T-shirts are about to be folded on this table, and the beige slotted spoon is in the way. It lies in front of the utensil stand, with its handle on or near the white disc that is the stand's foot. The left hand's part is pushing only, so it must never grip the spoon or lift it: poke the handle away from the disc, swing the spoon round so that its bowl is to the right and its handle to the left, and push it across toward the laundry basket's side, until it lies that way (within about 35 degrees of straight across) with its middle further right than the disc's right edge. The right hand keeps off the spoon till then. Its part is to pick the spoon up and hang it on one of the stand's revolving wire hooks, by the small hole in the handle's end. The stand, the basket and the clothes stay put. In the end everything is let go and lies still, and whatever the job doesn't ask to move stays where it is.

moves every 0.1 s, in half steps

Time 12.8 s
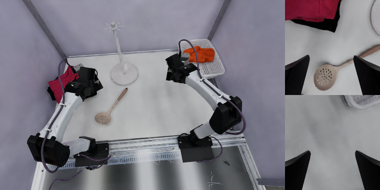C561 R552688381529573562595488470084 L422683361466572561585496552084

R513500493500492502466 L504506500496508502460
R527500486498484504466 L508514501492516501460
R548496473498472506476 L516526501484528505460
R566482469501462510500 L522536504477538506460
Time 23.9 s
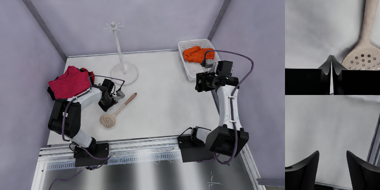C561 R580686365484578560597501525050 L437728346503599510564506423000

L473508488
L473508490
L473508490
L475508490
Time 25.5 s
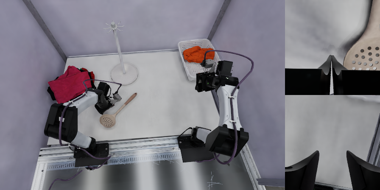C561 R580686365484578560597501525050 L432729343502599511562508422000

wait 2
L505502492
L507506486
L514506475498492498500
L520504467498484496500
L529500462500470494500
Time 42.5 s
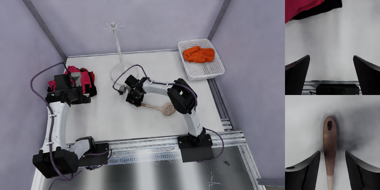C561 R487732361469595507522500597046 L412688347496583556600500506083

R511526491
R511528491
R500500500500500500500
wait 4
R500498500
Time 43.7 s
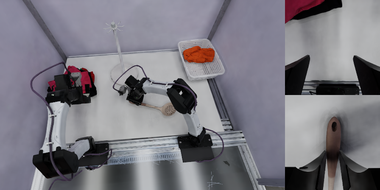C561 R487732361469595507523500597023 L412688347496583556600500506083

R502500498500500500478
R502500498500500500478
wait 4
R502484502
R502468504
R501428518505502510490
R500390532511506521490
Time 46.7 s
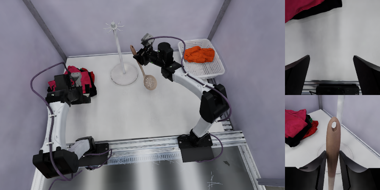C561 R486653400418505557557496582023 L412688347496583556600500506083

R474374560531506546490
R475408548522504532490
R486426529518504523490
R503436510515504517490
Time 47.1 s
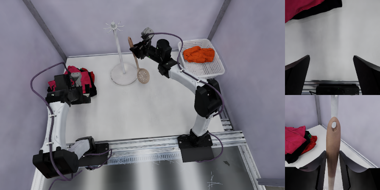C561 R481647407419494558558498582023 L412688347496583555600500506083

R508438505515504515490
R510442507515504513490
R508442505515504513490
R508446505513504511490
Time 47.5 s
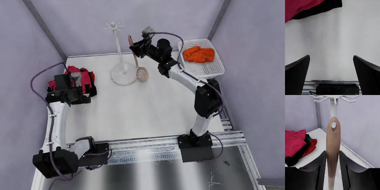C561 R481645407419490558558498581023 L412688347496583555600500506083

R506458502511504509490
R504476500506502504490
R502492498
hold
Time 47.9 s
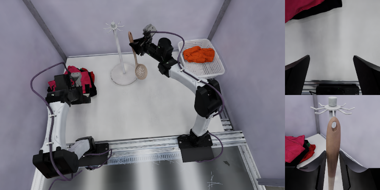C561 R482640408420484558559497580023 L412688347496583555600500506083

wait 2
R496500504
R487498509
R481498517498500496490
R474510522494500494490
R472534528491502491490
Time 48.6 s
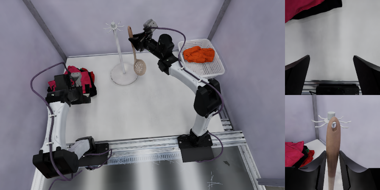C561 R481632409421479558560495580023 L412688347496583555600500506083

R472554524487500489490
R473560520487500487490
R475554518489500489490
R477544516493500489490
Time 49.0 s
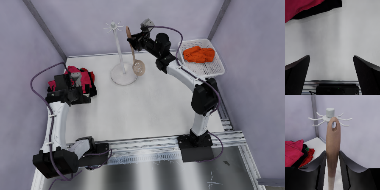C561 R479635411421482559560496580023 L412688347496583555600500506083

R475542516493500491490
R475544516493500491490
R477544514493500491490
R481544511493500491490
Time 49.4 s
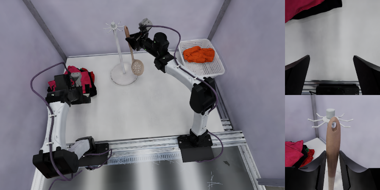C561 R477635412421483559560497580023 L412688347496583555600500506083

R485542509495500492490
R487538507495500492490
R487538507495500492490
R487538507495498492490
R489536507495498492490
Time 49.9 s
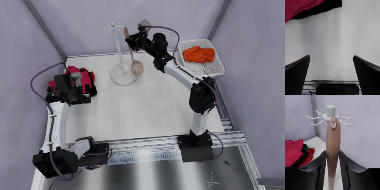C561 R476637413421485559560497580023 L412688347496583555600500506083

R494528506496498494490
R498514502
hold
R500492496
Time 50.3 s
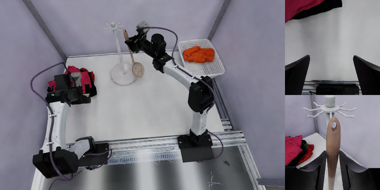C561 R475641414421488560560497580023 L412688347496583555600500506083

R500492496
R500492496
R500492496
R500492498
R502492498
R502492498
R502492498
R502492498
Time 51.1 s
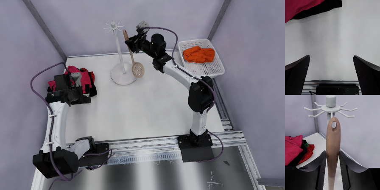C561 R475641413420488559560497580023 L412688347496583555600500506083

R502492498
R502492500
R502492500
R502492498
R500492498
R500494498
R502494498
R502494500
R502496500
R500496498
R498496496
R497496492
R498496494
R498496494
R497496492
R497498492
R497496492
R498496494
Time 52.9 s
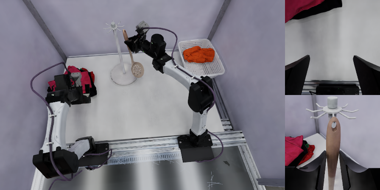C561 R475641413420487559560497580023 L412688347496583555600500506083

R500498496
hold
hold
R502504500
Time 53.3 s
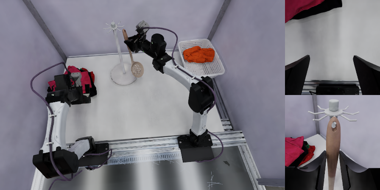C561 R475639412420487558559496580023 L412688347496583555600500506083

R502508502
R502510502
R502508502
R502508502
R502506502
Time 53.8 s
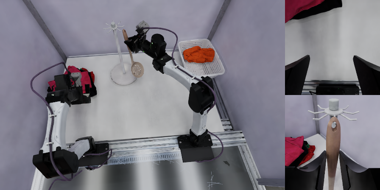C561 R475640412420487558559497580023 L412688347496583555600500506083

R502504502
R502504502
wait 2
R500500504
R500500504
R498500506
R498502506
R495502508
R495502508
R495502510
R493502510
R493502512
R491502511
R491504513
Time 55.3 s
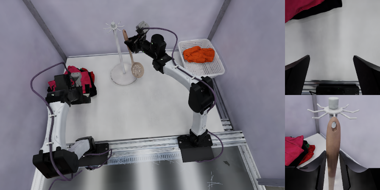C561 R475640412420487559559497580023 L412688347496583555600500506083

R491504513
R491506515
R489508517
R489510517
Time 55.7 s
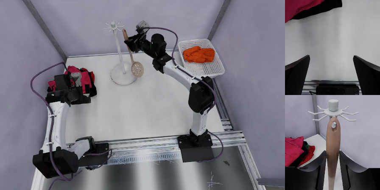C561 R475639412420486559560496580023 L412688347496583555600500506083

R487514519
R487520519
R487520519
R487522519
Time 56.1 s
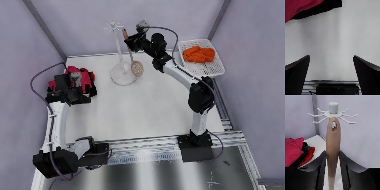C561 R474638413420486558560496580023 L412688347496583555600500506083

R487522517
R489522515
R493518508
R498506504
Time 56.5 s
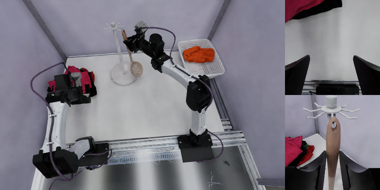C561 R473642415420488559559497580023 L412688347496583555600500506083

R500494498
R502492498
R500496498
hold
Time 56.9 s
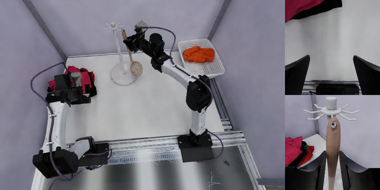C561 R473641415420487559560497580023 L412688347496583555600500506083

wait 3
R500502500
R498502500
R494502502
R492504503
R492504505
R489512507
R489516509
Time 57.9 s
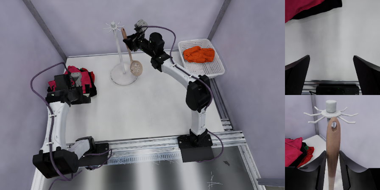C561 R473640415420486559560496580023 L412688347496583555600500506083

R487518509
R487518507
R485516507
R488516505
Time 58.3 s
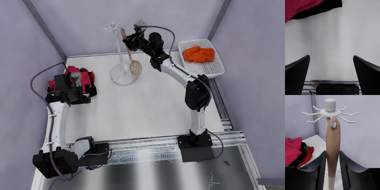C561 R472641416420487559560496580023 L412688347496583555600500506083

R490512503
R492514503
R492512503
R492512503
R494512502
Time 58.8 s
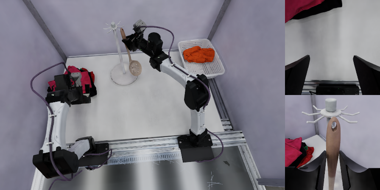C561 R471641416420487559559497580023 L412688347496583555600500506083

R496510502
R500504500
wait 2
R498504502502500502490
R498504502504500504490
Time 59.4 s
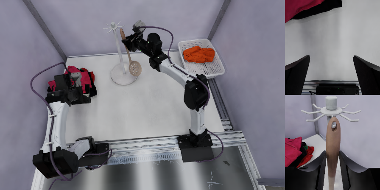C561 R471642417420487559560497580023 L412688347496583555600500506083

R494504504507500511490
R492506503509498515490
R490510503509498517490
R488510503509496519490
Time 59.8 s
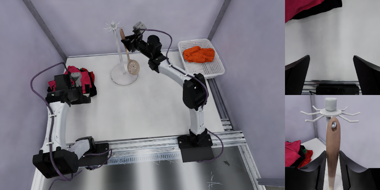C561 R469643418421481558560496580023 L412688347496583555600500506083

R488506501509496521490
R490500499510496523490
R494498496507496517490
R496498494505496512490
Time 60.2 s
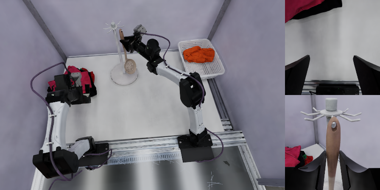C561 R468643419422472556559496580023 L412688347496583555600500506083

R498498494501496508524
R500500494500498506524
R498508494498498504522
R498514496496498502500
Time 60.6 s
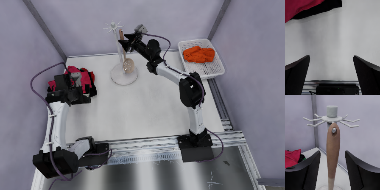C561 R468641418423468555559495580046 L412688347496583555600500506083

R498518498494498500500
R498516500494498500500
R500510500
R517504489
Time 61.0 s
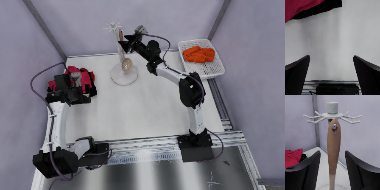C561 R468643418423469555559498581046 L412688347496583555600500506083

R536502476
R561492462
R576454447506498502500
R584414446515500509500
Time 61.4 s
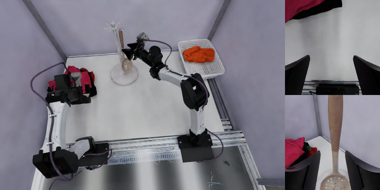C561 R473653413421478558559502581046 L412688347496583555600500506083

R569402459519500511500
R557420464517498509500
R544450469512498505500
R542474473506498500500
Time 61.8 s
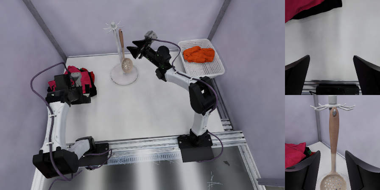C561 R480644409422471556559500581046 L412688347496583555600500506083

R540472477506498500500
R538460479508498503500
R536456478510498503500
R534458478510498503500
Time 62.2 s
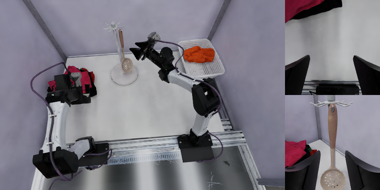C561 R484645407422473557559500581046 L412688347496583555600500506083

R531460480508498503500
R531462480508498503500
R527464484508500503500
R523466486508500503500
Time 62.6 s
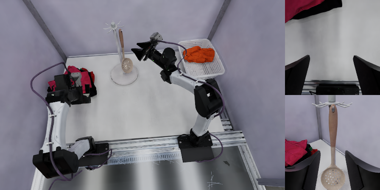C561 R486644405422472556558500581046 L412688347496583555600500506083

R517466489508500503500
R517468491508500503500
R515468491508500503500
R515468491508500503500
R515470493508500503500
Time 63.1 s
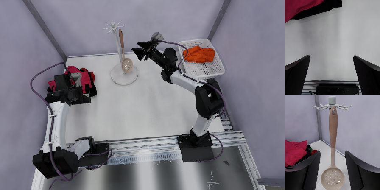C561 R487642404422471556558500581046 L412688347496583555600500506083

R510478495506500500500
R504490498
hold
R496508502
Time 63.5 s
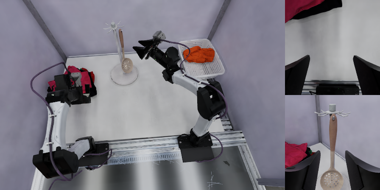C561 R489639403422469555558498581046 L412688347496583555600500506083

R498508504
R498508504
R498506504
R498506504
R498506504
R498506504
R498506504
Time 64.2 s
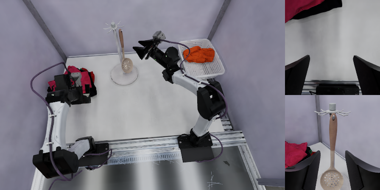C561 R488640404422469555558498581046 L412688347496583555600500506083

R498504502
hold
hold
hold
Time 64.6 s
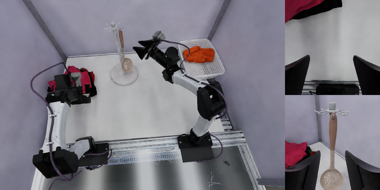C561 R488640404422470555558498581046 L412688347496583555600500506083

hold
hold
hold
hold
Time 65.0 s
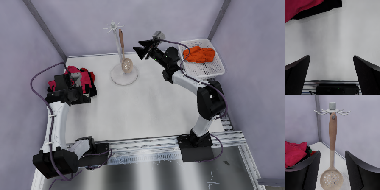C561 R488640404422470555558498581046 L412688347496583555600500506083

hold
hold
hold
hold
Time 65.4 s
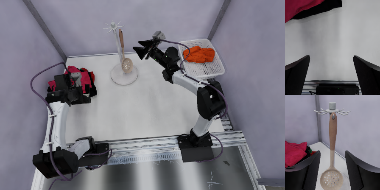C561 R488640404422470555558498581046 L412688347496583555600500506083

done
